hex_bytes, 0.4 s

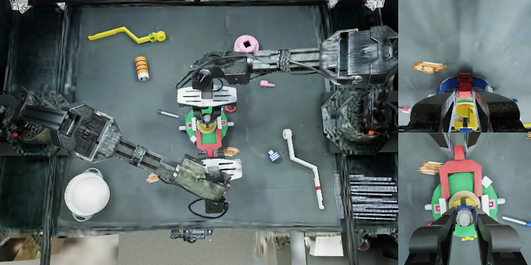R 22 893 257, 1 96 -28, -100 1 0, 22. L 32 930 166, -4 87 49, -100 0 -8, 15. Camera 990, 0 97 24, 100 0 0

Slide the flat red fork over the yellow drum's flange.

7847BD84184279F7FFFFF7EE8108277E67D47DBFFF
